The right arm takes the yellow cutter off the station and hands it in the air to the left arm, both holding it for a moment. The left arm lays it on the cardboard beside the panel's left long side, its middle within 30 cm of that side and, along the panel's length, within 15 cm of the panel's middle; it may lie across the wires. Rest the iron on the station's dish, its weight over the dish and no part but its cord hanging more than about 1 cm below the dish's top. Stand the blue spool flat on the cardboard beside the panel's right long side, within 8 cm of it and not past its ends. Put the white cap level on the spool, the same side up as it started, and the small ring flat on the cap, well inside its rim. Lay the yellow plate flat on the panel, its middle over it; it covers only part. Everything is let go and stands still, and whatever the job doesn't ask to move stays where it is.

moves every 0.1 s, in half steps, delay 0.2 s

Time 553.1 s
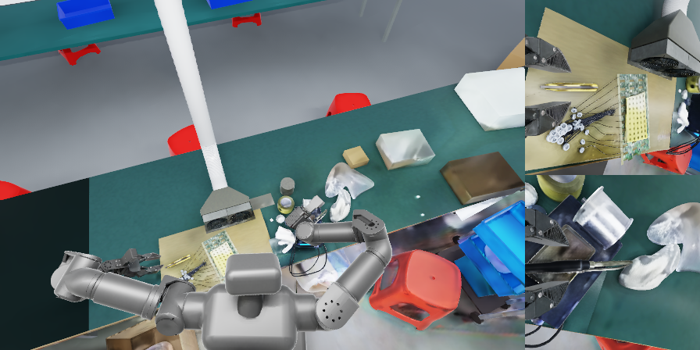C559 R560825379536589527562499421050e597730326 L382828333563571532545500411043e363714291

R496490502e494482506
hold
hold
hold
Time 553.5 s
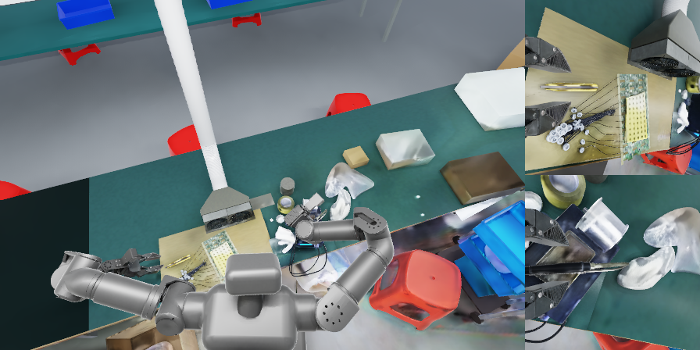C559 R558820379536589528562500421050e597726327 L382828333563571532545500411043e363714291

R494504502498492500500
R490504505496482498500
R485506507494472498500
R481508511494466498500
R483508513494466496500e496474502
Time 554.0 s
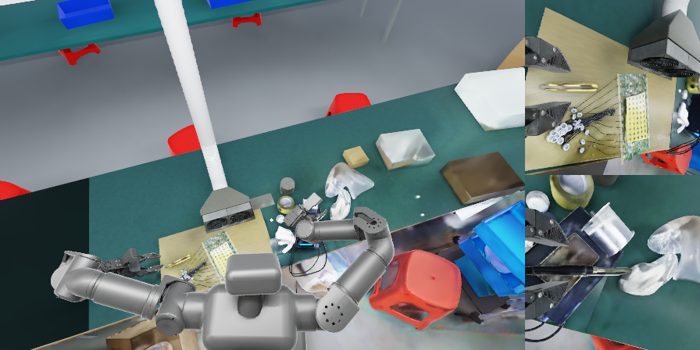C559 R556821379533590529569498428050e597725327 L382828333563571532545500411043e363714291

R483506513492464495500e494474504
R481504513492462495500
R483506515492464497500
R481508513492464497500
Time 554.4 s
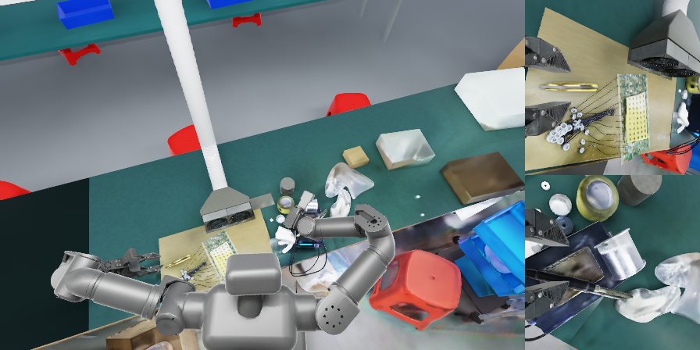C559 R552823381527591532586493449050e597721327 L382828333563571532545500411043e363714291

R483506515494466496500
R481506513492464495500
R479506512492464495500
R481506515494464496500e491498507
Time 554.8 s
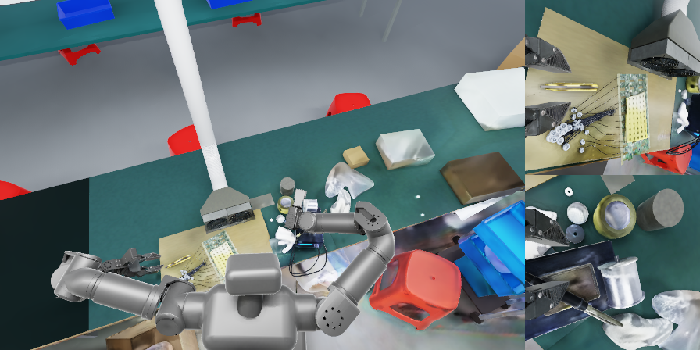C559 R547824383520592533596489475050e595718328 L382828333563571532545500411043e363714291

R481508513492464497500e489500507
R479510510492464497500
R481508515492464495500
R483508513492464495500
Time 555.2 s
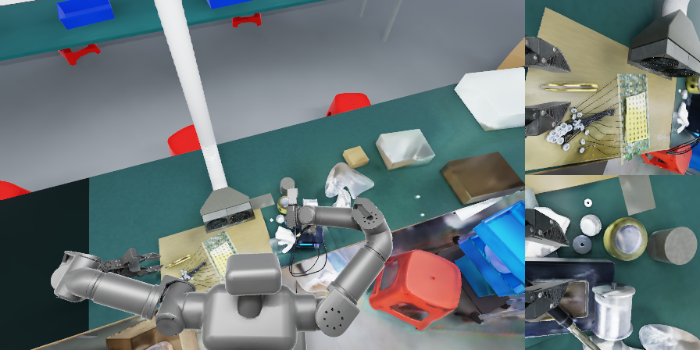C559 R542826385513594532599486502050e593716330 L382828333563571532545500411043e363714291

R485508513494464496500
R485510511492464497500
R487510511492464497500
R489508513492464495500e479504512
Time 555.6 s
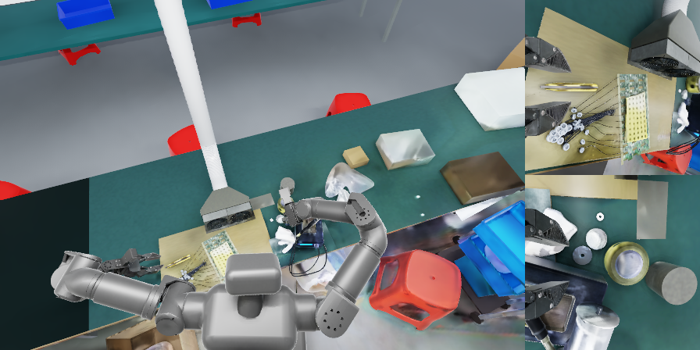C559 R538828387506595530594485530050e588714333 L382828333563571532545500411043e363714291

R489510509492464495500e479508512
R485514507492464497500
R488516505492464495500
R490516505492464495500
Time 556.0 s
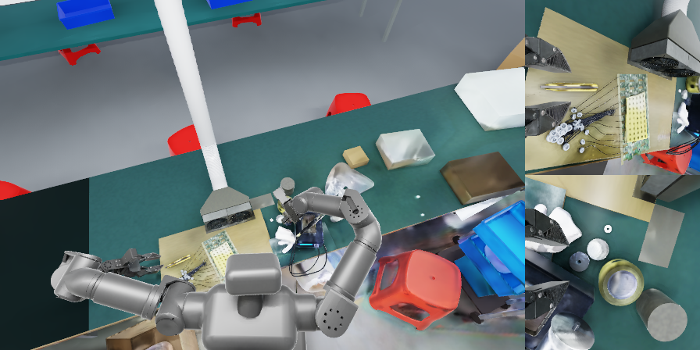C559 R535830389501597525582485556050e583714335 L382828333563571532545500411043e363714291

R494516506492464495500
R498516506492464495500
R498516504490464495500
R500516504490466495500e485512507
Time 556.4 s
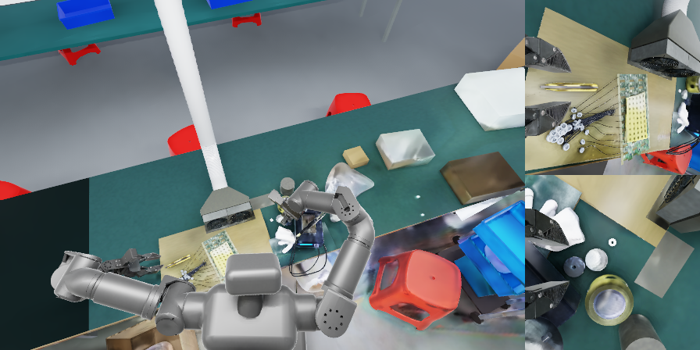C559 R532833390497598519563487577050e577713338 L382828333563571532545500411043e363714291

R500518506492466495500e490512505
R498522500492466497500
R500522500492464497500
R506522500492464497500
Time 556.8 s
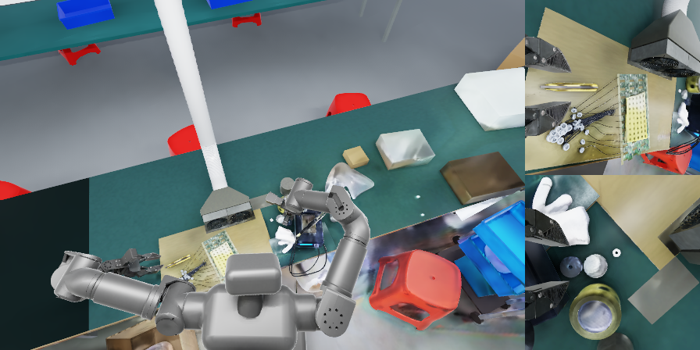C559 R532836391495599512539491591050e574715340 L382828333563571532545500411043e363714291

R508522501492466495500
R510514499494480496500
R508512501496486498500
R508514501496482498500e504514500
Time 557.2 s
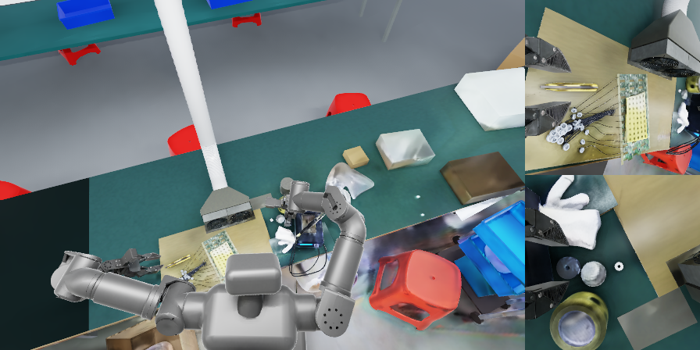C559 R532840391495600505515496599050e571715341 L382828333563571532545500411043e363714291

R508516499496480498500e504516500
R502514496496486500500
R506512498496488500500
R506514498496484500500
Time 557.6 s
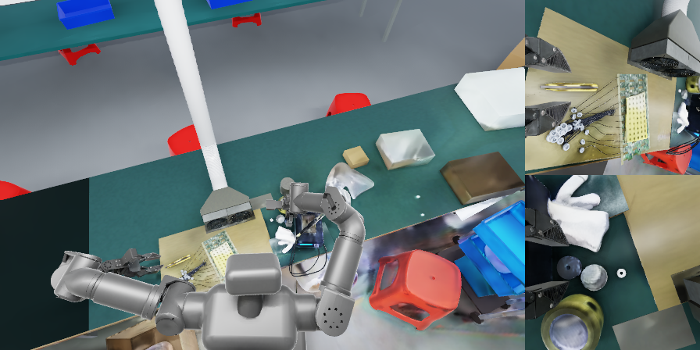C559 R533842392496600502502498600050e571717341 L382828333563571532545500411043e363714291

R506510498498490498500
R504506498
hold
hold
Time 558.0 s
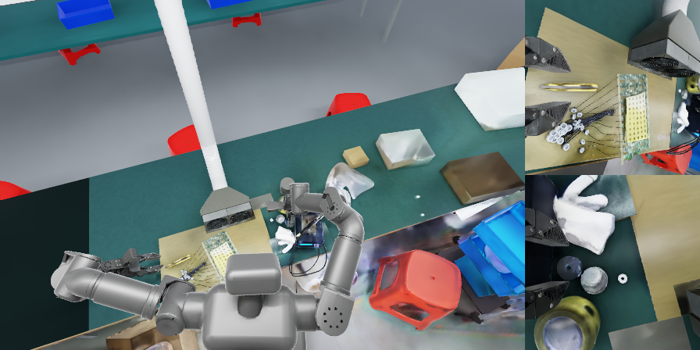C559 R534844392496600500494500600050e570718341 L382828333563571532545500411043e363714291

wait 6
R504518500500498500500
R506536502498494500500
R504546498
R502546498
R500534498
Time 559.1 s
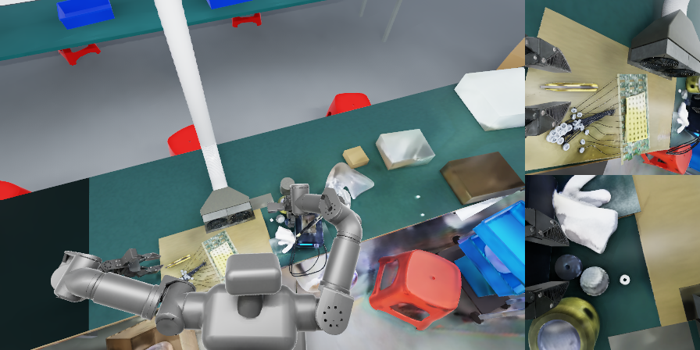C559 R535848392497600500492500600050e569721342 L382828333563571532545500411043e363714291

R500522498e508526499
R498510502502498502478e510516497
R496504500500500502478
R496498500500500500483
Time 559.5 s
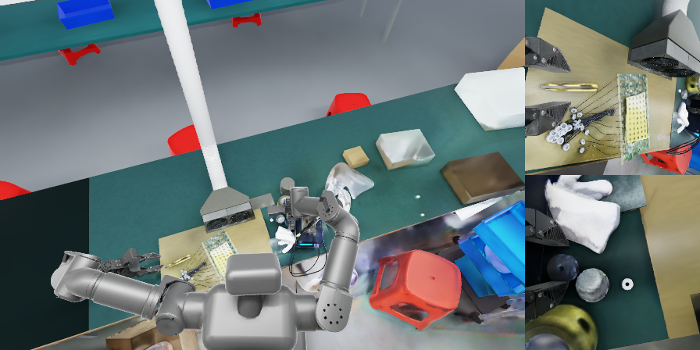C559 R536855392497600499491500600048e569727342 L382828333563571532545500411043e363714291

R498498500500500500489
R498498500500500502489
R498498500500500502489
R498478500
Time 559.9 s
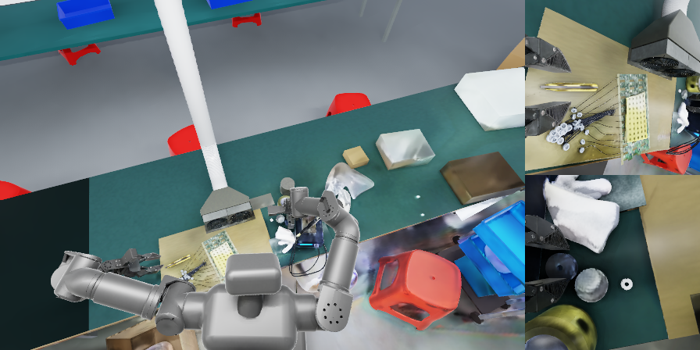C559 R535855392497600499491500600040e569727342 L382828333563571532545500411043e363714291

R498458500
R502450506
R502452506
R500472504
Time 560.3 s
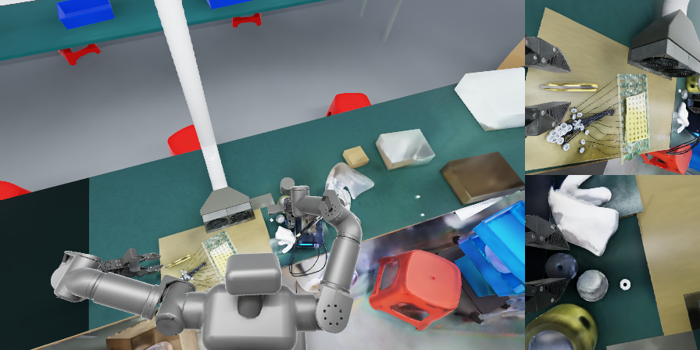C559 R535850391496600499491501600040e570724342 L382828333563571532545500411043e363714291

R500488504
hold
hold
hold
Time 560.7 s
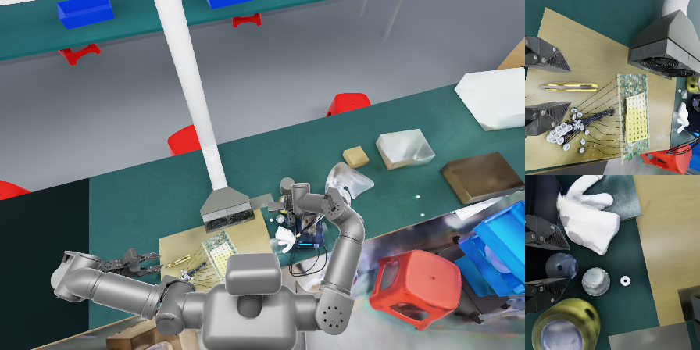C559 R535845392496600499491500600040e571720341 L382828333563571532545500411043e363714291

R479498486500494500490
R456500471500488500490
R439500461500484500490
R439500461500484500490
R439500461500484500490e488508503
R439500461500484500490e490512503
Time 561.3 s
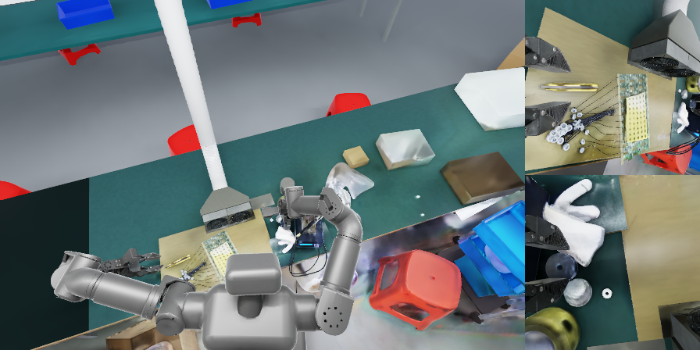C559 R527846386497600499483501599040e569719342 L382828333563571532545500411043e363714291

R433504455500484502490
R433504455500482502490
R460502471500490502490
R462502473500490500490e492516503
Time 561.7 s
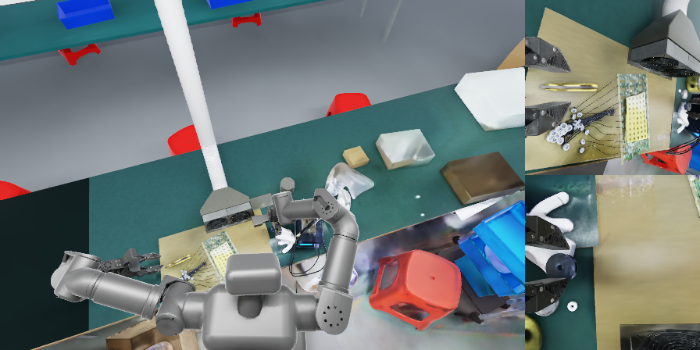C559 R515846378497600499472500596040e565720343 L382828333563571532545500411043e363714291

R450504466500486500490e486522503
R430506451498484502490
R460504471498490502490
R460502473500490502490
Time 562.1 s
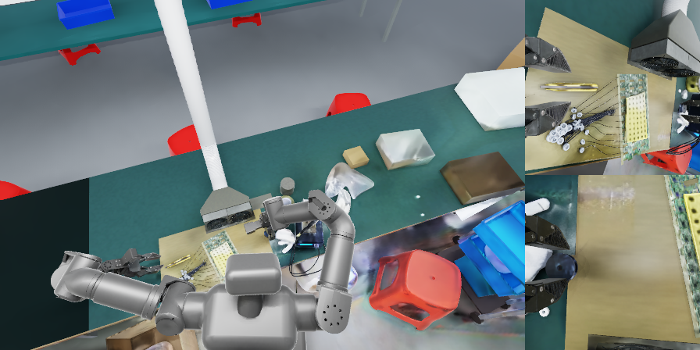C559 R506846372497600499464500593040e562722344 L382828333563571532545500411043e363714291

R450502466500486500490e482526503
R433502453498482500490e474534504
R456504467498490502490
R458504469500490502490
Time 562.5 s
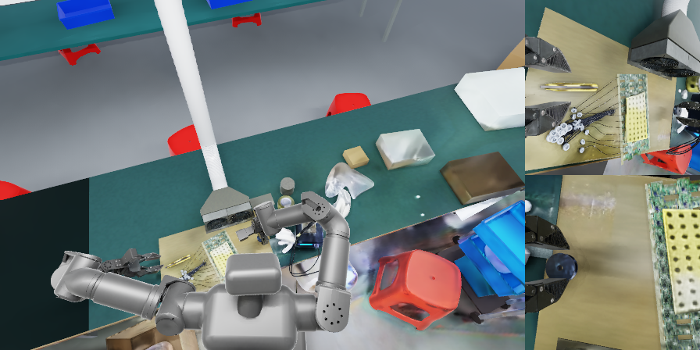C559 R497846366498600499455500590040e557725344 L382828333563571532545500411043e363714291

R448504466500486500490
R433504455500482502490e466534499
R447520464500486502490e476550498
R455538462498490502490
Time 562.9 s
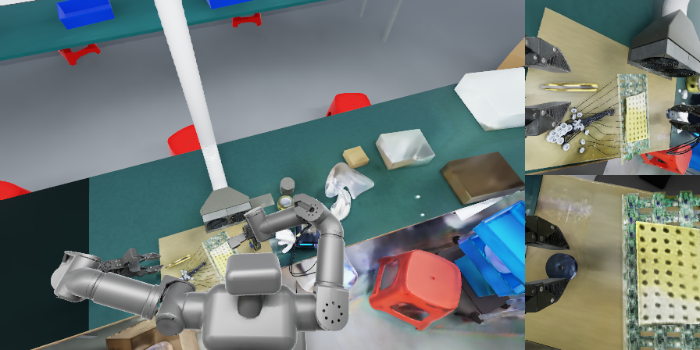C559 R487846360498600499448500585040e551728345 L382828333563571532545500411043e363714291

R476528478
R493520491
R502520502e510536495
R500516498498500500519e510532495
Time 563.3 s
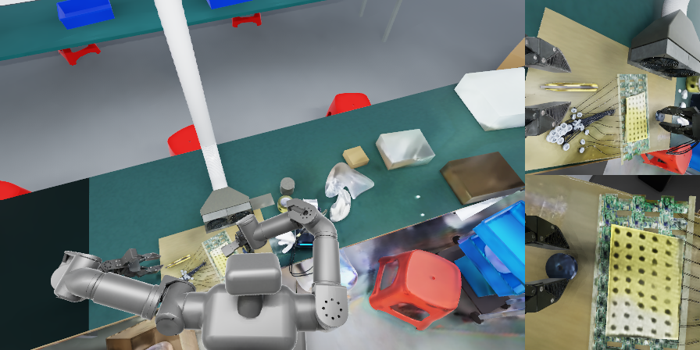C559 R480851354497600498442500582040e547735344 L382828333563571532545500411043e363714291

R499508492496502500519
R496500500500500500515
R496500500500500500506
hold
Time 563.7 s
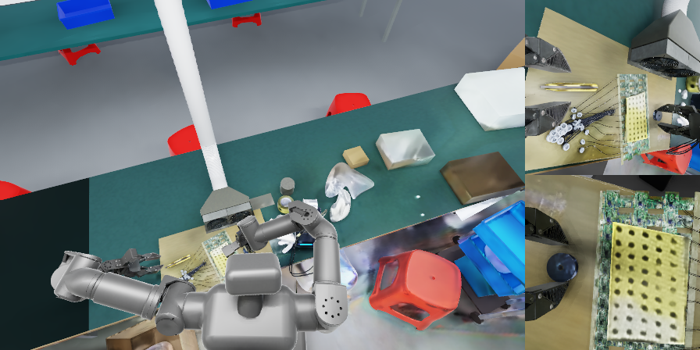C559 R480853354498600498442500582054e548739344 L382828333563571532545500411043e363714291

hold
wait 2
R500480500
R500460500
R500450506e522486502
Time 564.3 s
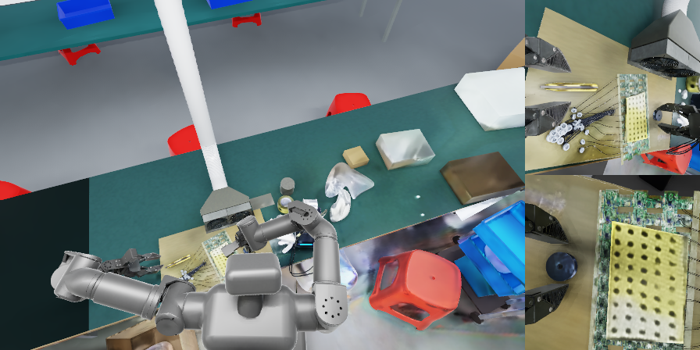C559 R480853354498600497442501582057e548739344 L382828333563571532545500411043e363714291

R500452504e524492500
R498474498
R498492500
R502498504
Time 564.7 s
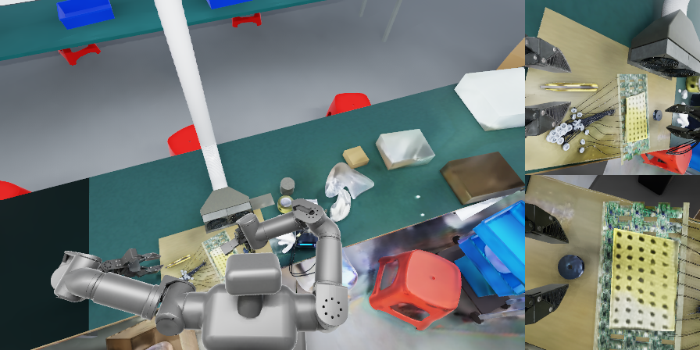C559 R480844354498600497443501582057e551736344 L382828333563571532545500411043e363714291

R502498504
R502498504
R500498504
hold
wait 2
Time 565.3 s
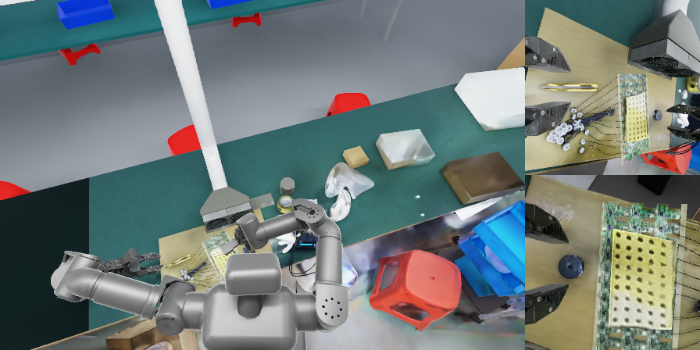C559 R480844354498600498443501582057e552736344 L382828333563571532545500411043e363714291

R517500515
R534502533
R551502548502500500500
R554502550e551500494
R551502546e547504493
R549506542498500500500
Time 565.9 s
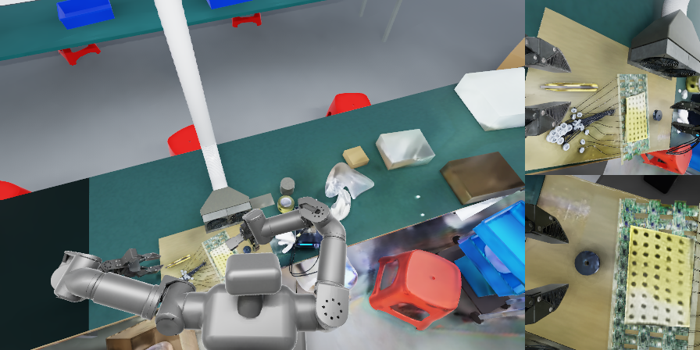C559 R486844361497600498441499581057e557734344 L382828333563571532545500411043e363714291

R551504544
R554502550
R553502548
R554504550500498500500e535506491
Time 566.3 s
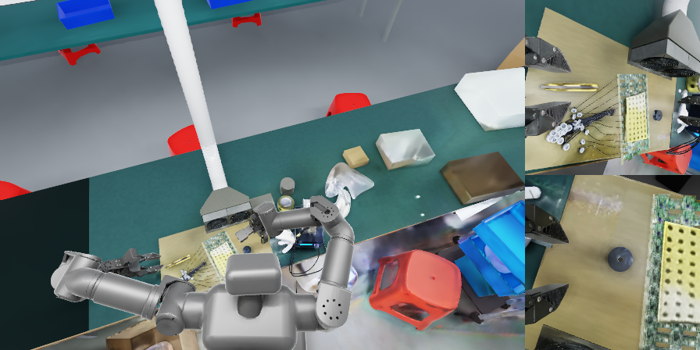C559 R496844370497600498441500580057e565734343 L382828333563571532545500411043e363714291

R555502548e531508490
R551504544
R551504546
R553506546500500500500
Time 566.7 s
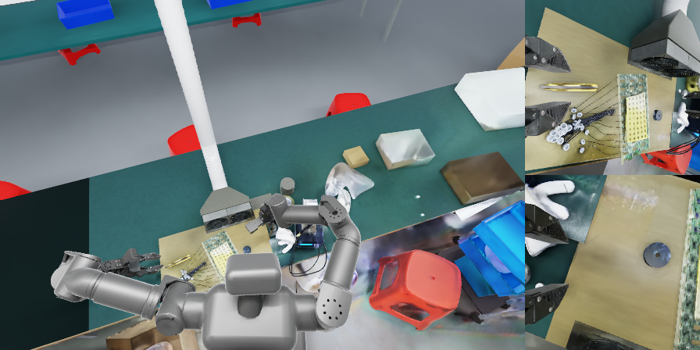C559 R506844380497600498440500580057e571734341 L382828333563571532545500411043e363714291

R549504542
R541504535
R534504529500500498500
R529506520
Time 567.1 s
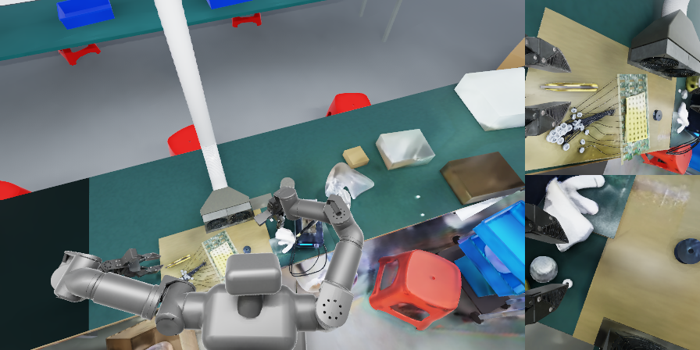C559 R515844389496600498439499579057e574734340 L382828333563571532545500411043e363714291

R523506516e506514496
R519506511e506514494
R511504509
R510502507
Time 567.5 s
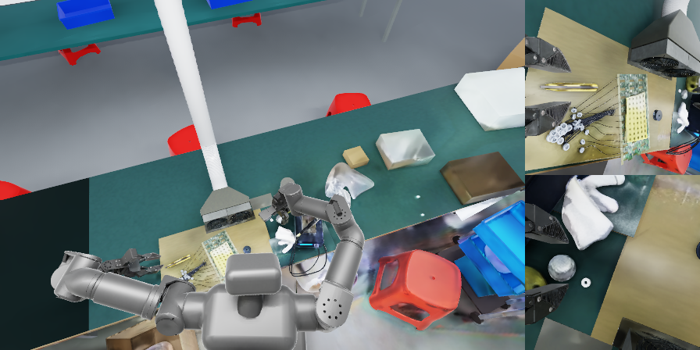C559 R521844394498600499439500579057e574735340 L382828333563571532545500411043e363714291

R510502507
R510504507
R512504507500498500500
R510504507
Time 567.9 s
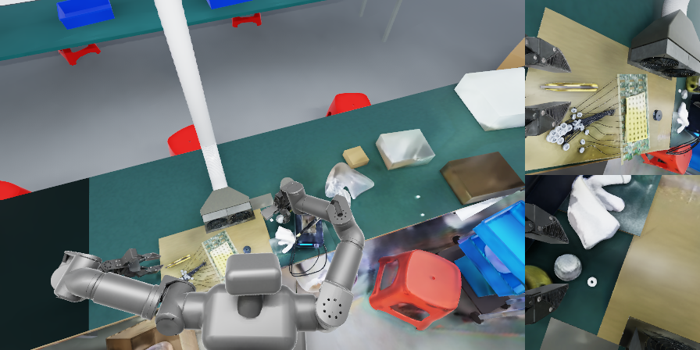C559 R523844396497600498439500579057e575736339 L382828333563571532545500411043e363714291

R506504502
R502504498
R500504496
R500504496
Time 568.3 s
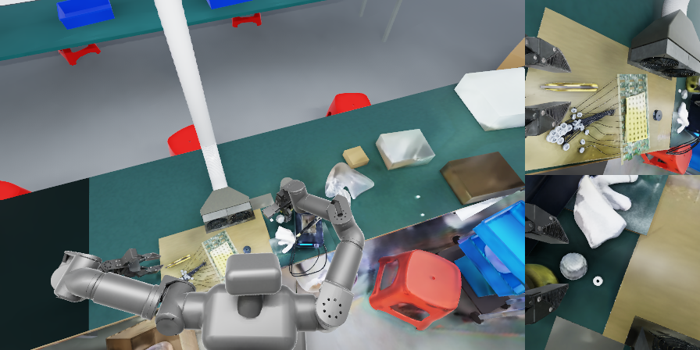C559 R524844398497600499438499579057e575736339 L382828333563571532545500411043e363714291

R500504496
R500502496
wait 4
R500518500
R500536502
R498546498
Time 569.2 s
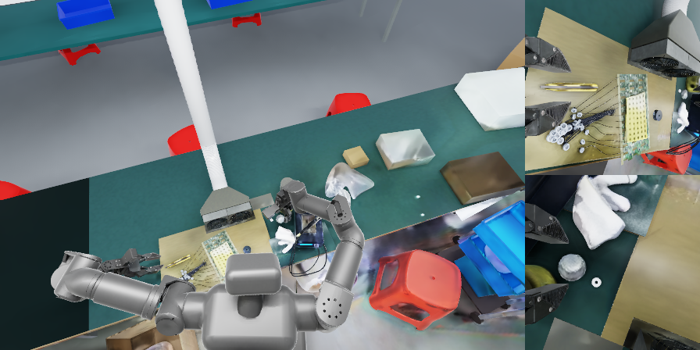C559 R524845397497600498438500579057e574737339 L382828333563571532545500411043e363714291

R500546498
R500534498
R500522498
R498510502500500502477
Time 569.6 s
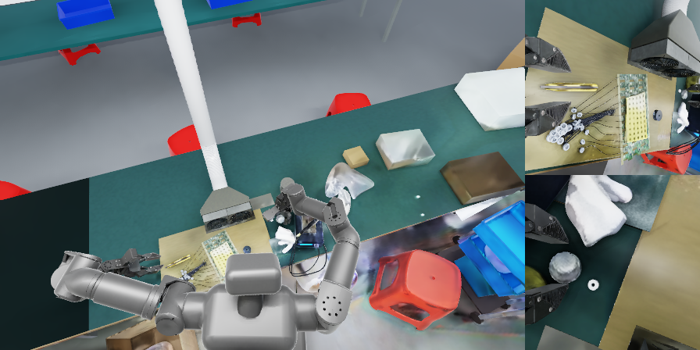C559 R524853397497600498438500579057e572741339 L382828333563571532545500411043e363714291

R498504502500500502476
R498500502500500500482
R496498502500500500490
R498498502500500500490
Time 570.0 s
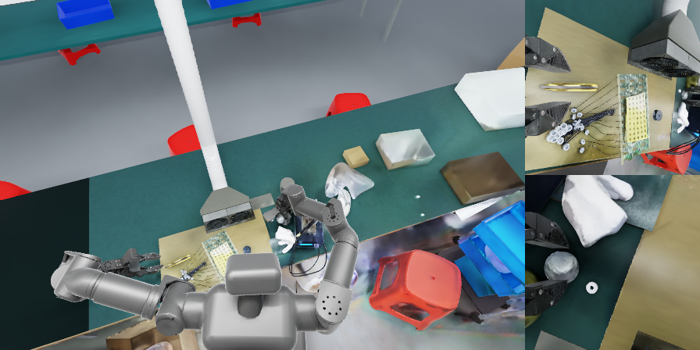C559 R525855397497600498438500579045e571743339 L382828333563571532545500411043e363714291

R500498502500500500490
R498478502
R498458500
R500448504
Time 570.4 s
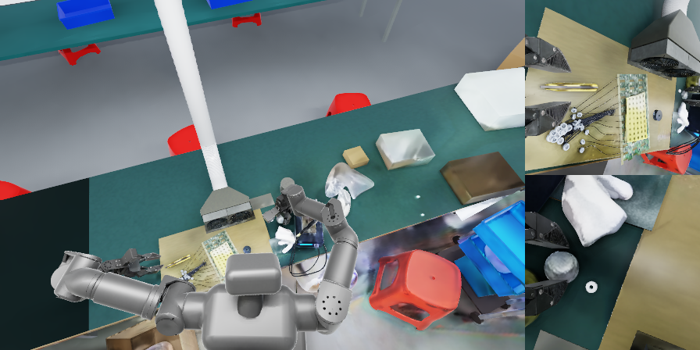C559 R524855397497600498438500579045e571742339 L382828333563571532545500411043e363714291

R500452504
R500472504e514494497
R500488504e508504497
hold
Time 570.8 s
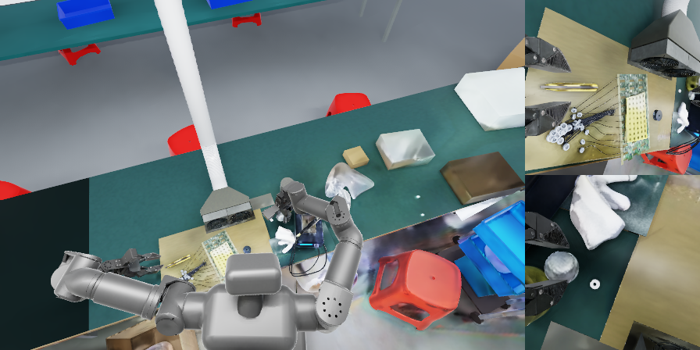C559 R524846397497600498438500578045e574738339 L382828333563571532545500411043e363714291

hold
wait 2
R483500483
R466500467
R451498454
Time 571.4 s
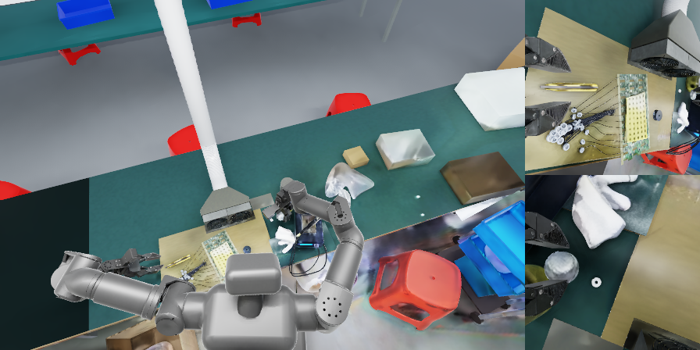C559 R524846397497600498438500579045e575738339 L382828333563571532545500411043e363714291

R447494452
R449494454
R447494456
R445494454
